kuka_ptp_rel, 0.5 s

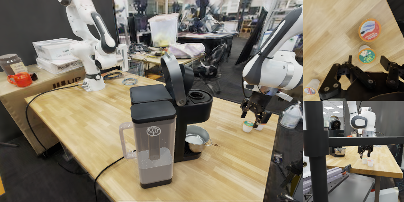R joints -3 24 -13 -142 45 163 -121, 423 -148 53, 6 11 -99, -88 48 0, 78. Camera 259 589 527, 69 -53 -50, -62 -78 -3

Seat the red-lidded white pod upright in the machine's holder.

PTP_REL {A1 -1.07, A2 -4.79, A3 -4.25, A4 -1.09, A5 -4.76, A6 -5.12, A7 -2.61}
